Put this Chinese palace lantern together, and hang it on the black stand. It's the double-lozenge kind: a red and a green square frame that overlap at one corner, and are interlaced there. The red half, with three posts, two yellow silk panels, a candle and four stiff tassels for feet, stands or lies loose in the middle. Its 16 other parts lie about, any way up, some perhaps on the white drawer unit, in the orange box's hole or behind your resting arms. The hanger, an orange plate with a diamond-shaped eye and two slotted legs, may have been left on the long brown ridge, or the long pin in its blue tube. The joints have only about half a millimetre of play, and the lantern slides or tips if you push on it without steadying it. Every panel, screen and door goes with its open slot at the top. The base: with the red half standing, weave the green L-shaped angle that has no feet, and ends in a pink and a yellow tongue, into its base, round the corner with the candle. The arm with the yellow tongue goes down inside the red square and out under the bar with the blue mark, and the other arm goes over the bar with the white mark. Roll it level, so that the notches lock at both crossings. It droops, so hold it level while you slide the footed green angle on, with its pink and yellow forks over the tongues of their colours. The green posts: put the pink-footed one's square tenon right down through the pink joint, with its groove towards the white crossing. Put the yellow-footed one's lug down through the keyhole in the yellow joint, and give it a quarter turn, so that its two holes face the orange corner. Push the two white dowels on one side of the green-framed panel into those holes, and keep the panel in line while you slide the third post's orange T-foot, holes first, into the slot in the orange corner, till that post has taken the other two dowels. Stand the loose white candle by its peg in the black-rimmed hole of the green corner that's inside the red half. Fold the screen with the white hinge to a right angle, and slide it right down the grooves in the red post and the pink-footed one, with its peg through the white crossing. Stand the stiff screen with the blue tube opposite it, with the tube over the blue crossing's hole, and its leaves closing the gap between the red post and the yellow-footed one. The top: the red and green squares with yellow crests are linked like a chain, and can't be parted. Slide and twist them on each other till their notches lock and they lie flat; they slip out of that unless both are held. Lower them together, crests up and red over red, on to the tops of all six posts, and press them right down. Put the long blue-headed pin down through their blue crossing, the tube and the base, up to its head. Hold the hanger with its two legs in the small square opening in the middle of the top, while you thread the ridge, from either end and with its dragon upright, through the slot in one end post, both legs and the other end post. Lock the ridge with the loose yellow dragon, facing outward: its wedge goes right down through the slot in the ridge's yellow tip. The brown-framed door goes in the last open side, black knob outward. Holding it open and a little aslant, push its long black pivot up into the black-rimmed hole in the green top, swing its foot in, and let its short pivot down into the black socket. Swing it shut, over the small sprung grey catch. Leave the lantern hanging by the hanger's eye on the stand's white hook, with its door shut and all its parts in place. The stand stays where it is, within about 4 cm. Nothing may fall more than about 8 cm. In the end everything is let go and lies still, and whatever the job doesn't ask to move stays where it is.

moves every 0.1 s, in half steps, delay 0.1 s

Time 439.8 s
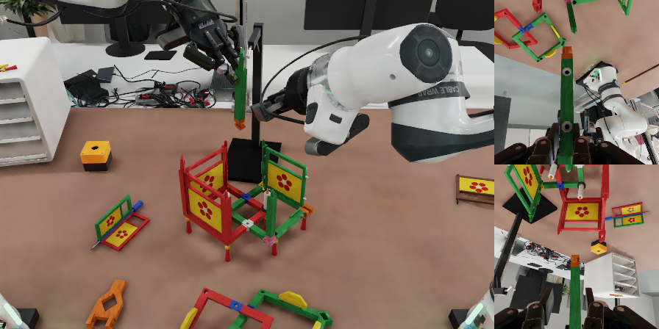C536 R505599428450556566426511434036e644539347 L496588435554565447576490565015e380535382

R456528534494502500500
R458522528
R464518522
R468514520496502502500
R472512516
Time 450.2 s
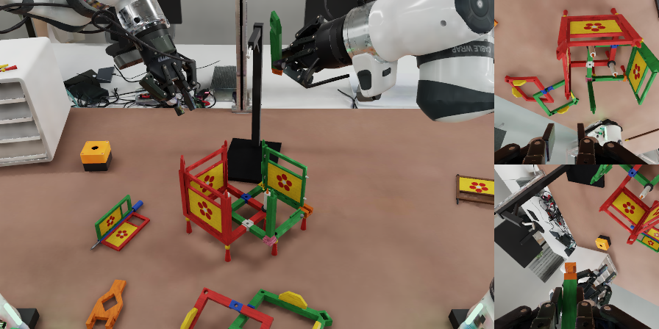C536 R513580437440547564471562427016e659541355 L468616451541582460569501572025e379534379

R544564480512470482490 L494610482510500506500
R542576476508470482490 L496608482510500506500
R540586476504474486490 L502602482508500506500
R536590476498480490490 L506598482506500506500
R532596476496482492490e534512544 L508594482504500504500
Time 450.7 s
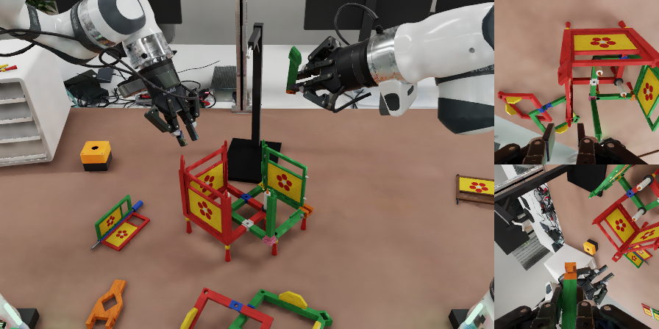C536 R520592435434549557489568428016e668544361 L469633448538586465568500574025e380534378

R522568484496488494490e532512550 L506570488
R520568486490494496490 L500546492
R516570482486496500490 L496526498
R520582482484498500490 L494516502
R516566488488500500490 L494514502
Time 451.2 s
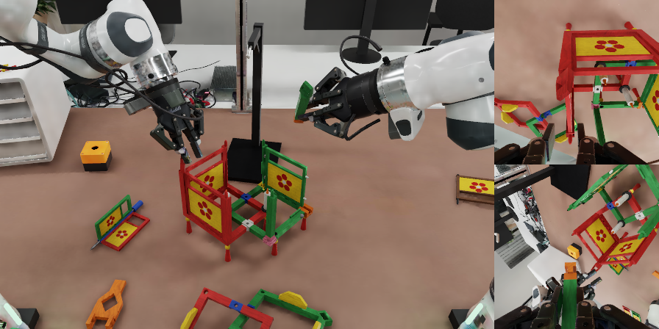C536 R525606432432553550496565424016e671544366 L470642446537586465568501573025e380535382

R518574496486504500490 L494514502
R518582502482508500490 L494514500
R520598504478510500490 L494510500
R514580506482508498490 L496506498
R514582508480510500490 L500502500
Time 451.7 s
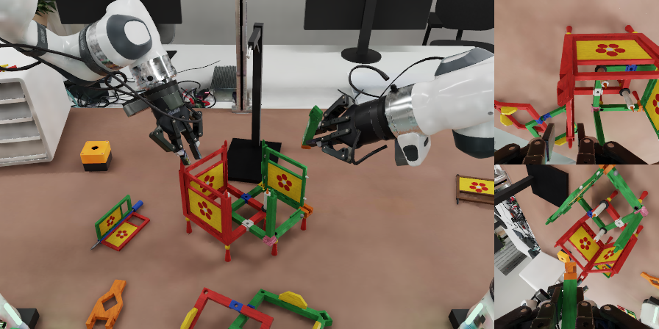C536 R530619430432556547492558419016e670544367 L469643446536587466567501574025e380535382

R512582508476512502490
R514590506474516504490
R518596516472522504490
R522598524472528506490e480492582
R516580524478524504490e476492566
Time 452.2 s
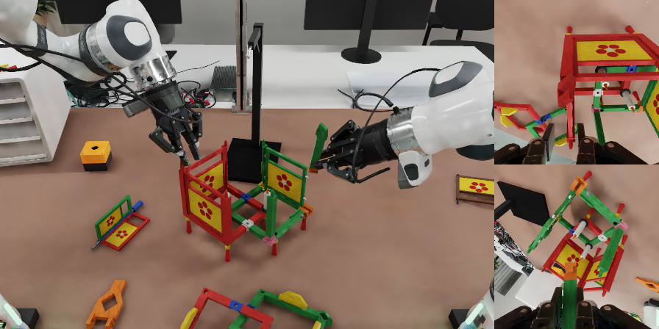C536 R535634431434561543483543412016e669543376 L469644446536587466568501574025e380535382

R522580530478528506490
R526582534478530506490
R520570530482526504490
R526572530480528506490e476496550
R530576534480532508490e474494548
